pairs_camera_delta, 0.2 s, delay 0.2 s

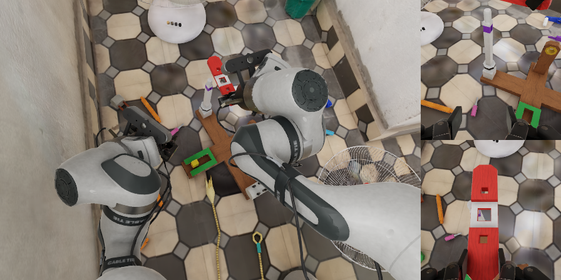R 61 -127 763, -30 -14 95, 91 -33 24, 40. L -130 -21 764, 35 -29 89, 80 59 -12, 60. Camera 1003, 8 -29 -95

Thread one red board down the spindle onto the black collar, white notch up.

R: position x=-30 y=-11 z=+14 rotation rx=+5.4 ry=-0.3 rz=-7.1 grip=-40 | L: grip=+1
